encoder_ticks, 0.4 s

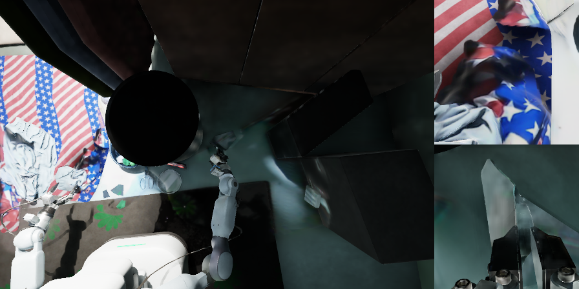R joints -55 40 13 56 4 2 -28, 532 -544 131, 69 10 -72, 56 -70 44, 9. L joints 94 -65 -46 -107 -17 24 22, 421 335 230, 79 -20 -58, -24 -97 1, 101. Camera 458 -531 1363, 9 -1 -100, -10 -99 0
1424,2504,2191,2690,2095,2075,1729,9,3113,1303,1523,831,1859,2320,2302,101

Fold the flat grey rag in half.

1509,2558,2182,2598,2048,2047,1801,0,3113,1303,1523,831,1859,2320,2302,101
